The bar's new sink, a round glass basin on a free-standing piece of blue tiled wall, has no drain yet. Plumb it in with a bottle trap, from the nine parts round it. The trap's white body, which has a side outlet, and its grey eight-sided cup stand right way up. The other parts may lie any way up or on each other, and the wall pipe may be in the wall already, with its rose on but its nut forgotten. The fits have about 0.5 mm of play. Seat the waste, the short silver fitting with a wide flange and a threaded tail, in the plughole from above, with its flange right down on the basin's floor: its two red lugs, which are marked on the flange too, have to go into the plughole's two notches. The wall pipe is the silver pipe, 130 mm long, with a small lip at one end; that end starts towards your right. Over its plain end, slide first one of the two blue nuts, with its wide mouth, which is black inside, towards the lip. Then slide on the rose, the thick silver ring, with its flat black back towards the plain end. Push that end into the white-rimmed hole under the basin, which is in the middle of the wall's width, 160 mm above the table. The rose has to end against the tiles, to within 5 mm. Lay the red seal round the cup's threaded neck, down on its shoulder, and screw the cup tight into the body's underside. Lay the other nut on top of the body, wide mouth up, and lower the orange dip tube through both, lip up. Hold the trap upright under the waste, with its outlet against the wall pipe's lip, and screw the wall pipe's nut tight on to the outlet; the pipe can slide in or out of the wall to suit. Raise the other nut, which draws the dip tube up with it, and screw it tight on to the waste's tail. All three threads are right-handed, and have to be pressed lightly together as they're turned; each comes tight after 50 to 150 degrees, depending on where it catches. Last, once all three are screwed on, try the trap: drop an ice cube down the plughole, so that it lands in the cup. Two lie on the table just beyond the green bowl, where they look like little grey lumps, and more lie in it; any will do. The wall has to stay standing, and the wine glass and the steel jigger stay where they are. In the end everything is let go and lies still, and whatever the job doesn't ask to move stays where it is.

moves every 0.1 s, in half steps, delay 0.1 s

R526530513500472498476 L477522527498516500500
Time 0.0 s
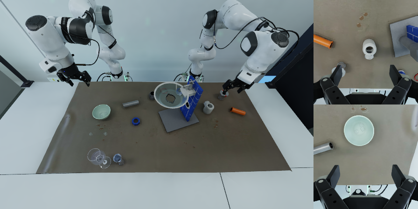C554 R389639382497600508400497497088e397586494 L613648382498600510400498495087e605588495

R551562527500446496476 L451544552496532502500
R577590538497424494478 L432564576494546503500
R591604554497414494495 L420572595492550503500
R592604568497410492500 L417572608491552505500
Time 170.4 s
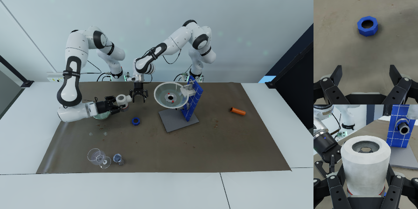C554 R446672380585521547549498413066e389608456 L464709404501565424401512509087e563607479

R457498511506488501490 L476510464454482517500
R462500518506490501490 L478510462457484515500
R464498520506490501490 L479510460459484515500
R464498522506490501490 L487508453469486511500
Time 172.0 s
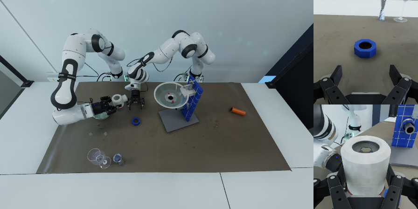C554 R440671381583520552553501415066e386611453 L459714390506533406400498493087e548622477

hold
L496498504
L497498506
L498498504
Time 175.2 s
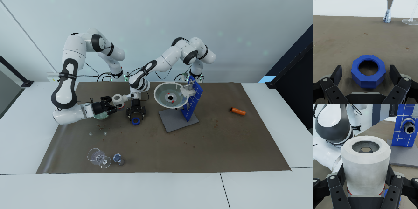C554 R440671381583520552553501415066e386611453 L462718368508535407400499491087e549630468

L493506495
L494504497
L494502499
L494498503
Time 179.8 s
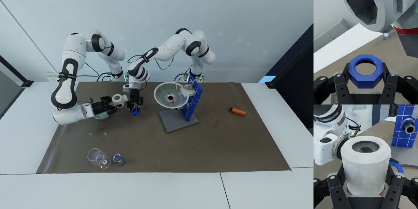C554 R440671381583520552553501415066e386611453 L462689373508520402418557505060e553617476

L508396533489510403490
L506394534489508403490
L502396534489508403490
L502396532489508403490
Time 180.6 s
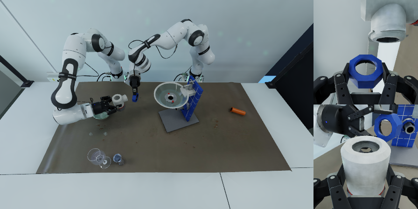C554 R440671381583520552553501415066e386611453 L465659381511501401499600501060e558606487

L495398531489496403490
L480414522489494403490
L470428515489492403490
L446454500489486405490
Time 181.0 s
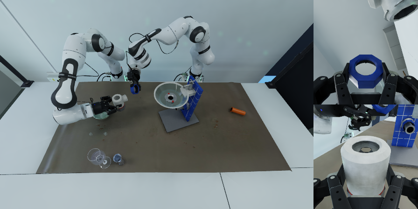C554 R440671381583520552553501415066e386611453 L465645385512491401545589497060e560603491

L424472488489482405490
L399490475490478407490
L381508463490476407490
L375518460488476411490
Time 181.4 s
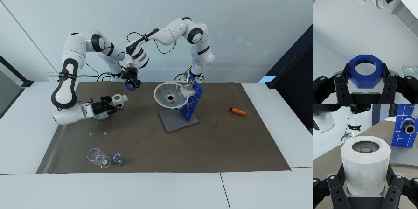C554 R440671381583520552553501415066e386611453 L459639385511481403581558498060e555607491

L375522458488474413490
L389524464488476425490
L404524470489480437490
L425528480491484453490
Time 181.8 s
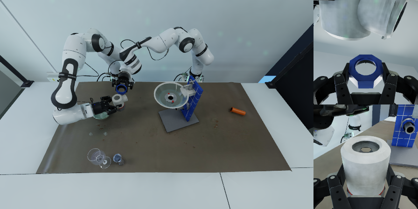C554 R440671381583520552553501415066e386611453 L445642380511472405598520505060e544620487

L440530487492488465490
L457532493494492479490
L467532496494494487490
L474526499495496491490
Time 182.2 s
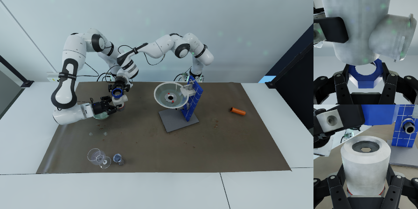C554 R440671381583520552553501415066e386611453 L439648378510469406599505509060e538630485

L476518501495496492490
L478508502495496494490
L480502502495496494490
L480500502495496494490
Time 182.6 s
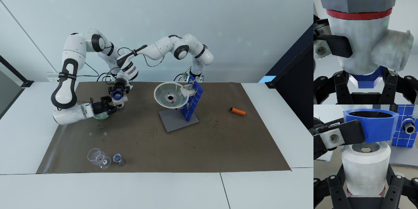C554 R440671381583520552553501415066e386611453 L439651378510468406599504509060e537632485

L482500502495496494490
L482500502495496494490
L482500502495496494490
L482498502496496496490
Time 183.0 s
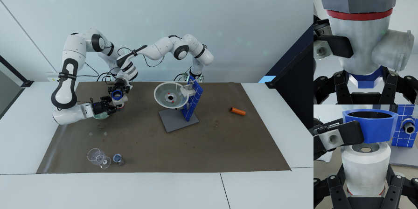C554 R440671381583520552553501415066e386611453 L438652378510468406599502510060e536633485

L486492502
L492486499
L498482496
L501484494
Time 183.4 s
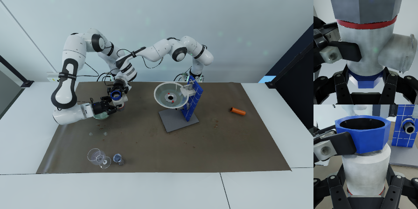C554 R440671381583520552553501415066e386611453 L436653378511466407599501511060e534637485

L504490496
L504498498
L504504498
L504506498
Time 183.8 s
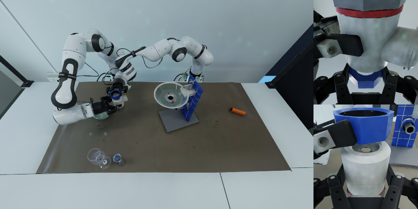C554 R440671381583520552553501415066e386611453 L436650378512465407599502512060e534638485

L504506498
L504506498
L504506498
L502504500
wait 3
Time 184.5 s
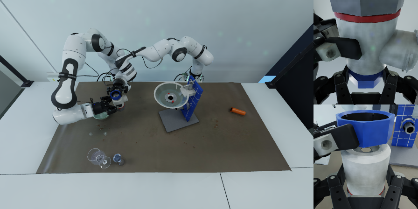C554 R440671381583520552553501415066e386611453 L436651378512466407599501512060e534638485

hold
L502504500
L502510500
L502512500
L502514500
L502512498
L502512498
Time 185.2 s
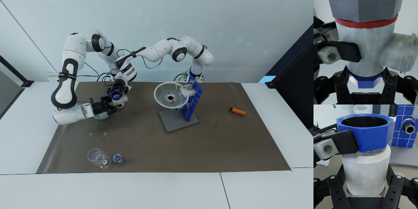C554 R440671381583520552553501415066e386611453 L436653378511466407599500512060e534637485

L502510498
L502508498
L500506498
L500506498
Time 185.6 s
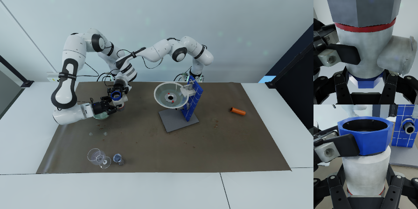C554 R440671381583520552553501415066e386611453 L436653378511466407599500512060e534637485

L500504500
L500504500
hold
hold
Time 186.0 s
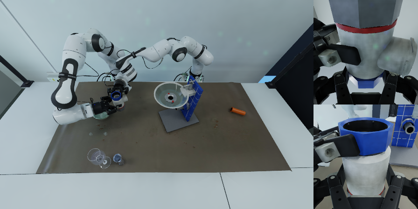C554 R440671381583520552553501415066e386611453 L436654378511466407599501511060e534637485

hold
L500502500500500500524
L500502500500500500524
L500502500500500500524
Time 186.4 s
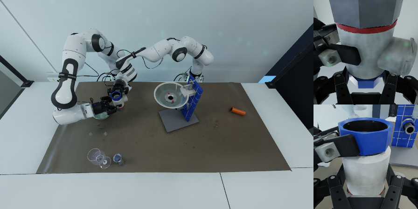C554 R440671381583520552553501415066e386611453 L436654378511466407599502511062e534637485

L500502500500500500520
L500502500500500500508
hold
hold
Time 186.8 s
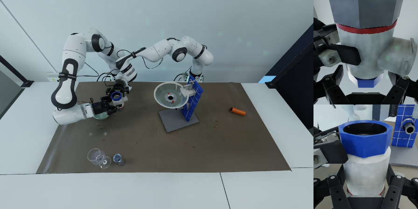C554 R440671381583520552553501415066e386611453 L436654378511466407599502511083e534637485

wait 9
L495500529
L492500559
L494498559
L509496578500498500485
L523494584500496500485
L555494578506496503485
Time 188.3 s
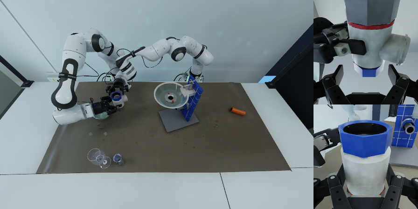C554 R440671381583520552553501415066e386611453 L434656385511467406599502511077e534636487

L580494570513494507500
L589492557515496506500
L602490547515496506500
L610494544515496506500
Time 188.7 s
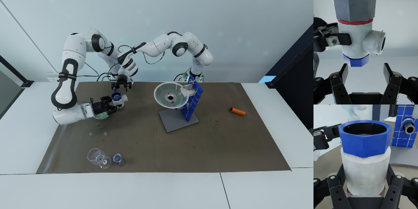C554 R440671381583520552553501415066e386611453 L441658394514473405599505513068e537628491

L615500542517496508500
L592498532513496505500
L592498532511496505500
L596500534513496507500
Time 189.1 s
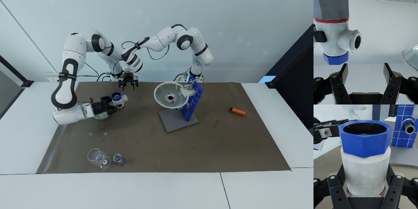C554 R440671381583520552553501415066e386611453 L453659398517481403598509516068e544616494

L607504538515496508500
L586498533511498505500
L588494533511498505500
L594498534513498507500
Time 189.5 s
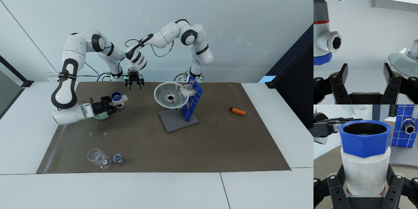C554 R440671381583520552553501415066e386611453 L464661402520487403598511519068e550609495

L603504537517498508500
L582502529513500507500
R509502505 L584500529515500506500
R517506512 L590502532515498506500
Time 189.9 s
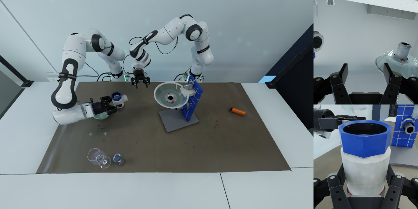C554 R440671381583520552553501415066e386611453 L475662406523494403597514522068e558602498

R526510519 L600506535517498508500
R524510517 L582500529513498507500
R526514521 L586500531513498507500
R529514523 L590500532513496509500
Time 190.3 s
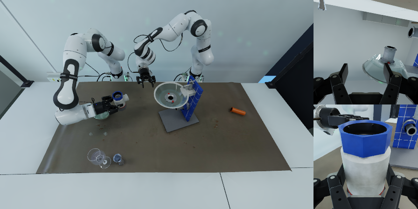C554 R442672383583518553554501416066e387611453 L486664409525501403596516525068e565596501

R533516525496506502490 L600506535515494508500
R529512523496506502490 L579500527511496507500
R529510527496506504490 L584500529511496507500
R531510529496504504490 L588502533513494507500
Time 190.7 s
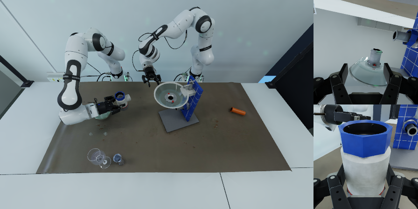C554 R445674384583517553554501416066e388610454 L497666413528508404594518529068e573592504

R534512530496504504490 L601506537515492508500
R529510525496504504490 L580500529511496507500
R529512527496504504490 L584498531511496507500
R529512527496506504490 L590502532511494509500
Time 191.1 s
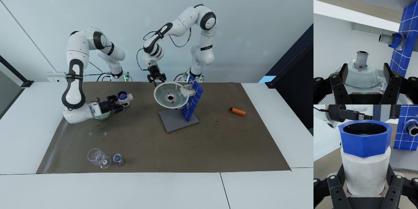C554 R448675387583517553553501415066e389608455 L508668416532514406592519534068e580589508

R532512531496506504490 L601506537513492511500
R525510527494504505490 L580502529509496507500
R527510529494504505490 L582500531511496507500
R529510529494504505490 L588502533511494509500
